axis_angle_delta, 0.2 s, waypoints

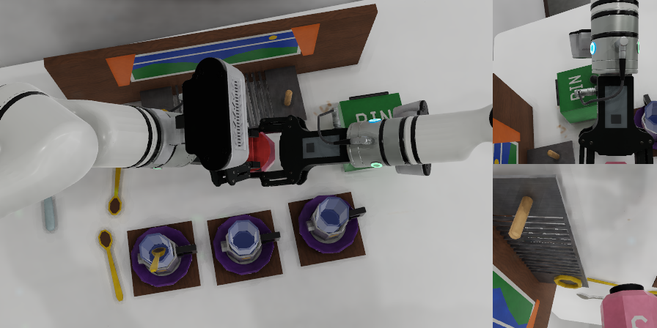R 423 -6 138, 23 83 -50, -97 14 -20, 52. L 407 10 213, 13 -54 -83, -97 11 -22, 31. Camera 174 51 929, 29 -5 -96, -16 -99 0

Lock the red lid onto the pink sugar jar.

right position: 0.0 0.0 0.0; rotation: 0.02 0.10 1.00 0.2; gripper: 1.1
left position: -0.1 -0.7 -1.0; rotation: -0.33 0.36 -0.88 0.8; gripper: 0.0
